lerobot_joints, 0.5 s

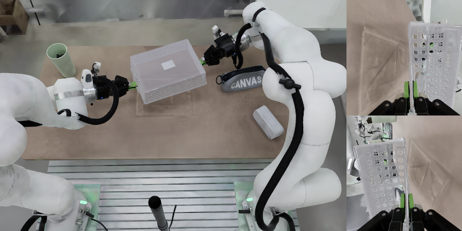R joints 3 35 -2 -95 64 85 -43, 566 -151 112, -35 88 -31, 12 -28 -95, 5. L joints -13 -6 0 -153 -111 124 60, 452 134 113, 35 -89 -31, 11 -29 95, 5. Camera -173 -26 1063, 45 0 -89, -1 -100 0
{"right_j1.pos": 2.8, "right_j2.pos": 34.9, "right_j3.pos": -2.4, "right_j4.pos": -94.6, "right_j5.pos": 63.9, "right_j6.pos": 85.2, "right_j7.pos": -42.7, "right_grip.pos": 6, "left_j1.pos": -12.8, "left_j2.pos": -6.5, "left_j3.pos": -0.2, "left_j4.pos": -152.5, "left_j5.pos": -110.9, "left_j6.pos": 124.5, "left_j7.pos": 60.3, "left_grip.pos": 6}

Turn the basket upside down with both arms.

{"right_j1.pos": 5.1, "right_j2.pos": 41.5, "right_j3.pos": -2.9, "right_j4.pos": -86.5, "right_j5.pos": 57.7, "right_j6.pos": 87.1, "right_j7.pos": -42.8, "right_grip.pos": 0, "left_j1.pos": -15.7, "left_j2.pos": -3.0, "left_j3.pos": -3.6, "left_j4.pos": -152.7, "left_j5.pos": -120.9, "left_j6.pos": 133.9, "left_j7.pos": 65.1, "left_grip.pos": 0}
